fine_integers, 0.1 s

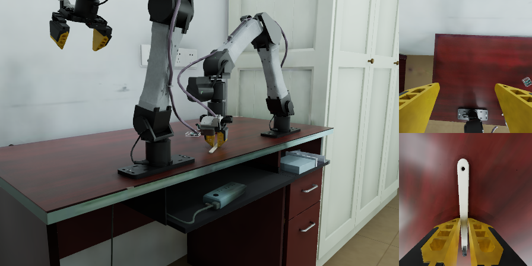R 39 40 12, 0 0 -100, 88 48 0, 12. L 272 358 307, 49 2 -87, 2 -100 -1, 94. Camera -597 810 232, 66 -72 -18, -74 -68 0
3865,4010,1237,-15993,-27038,-17,1174,27208,35794,30740,-30278,-305,-7887,9400

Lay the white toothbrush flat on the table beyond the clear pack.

3807,3352,59,-16051,-27133,371,0,27209,35793,30744,-30278,-306,-7890,9400
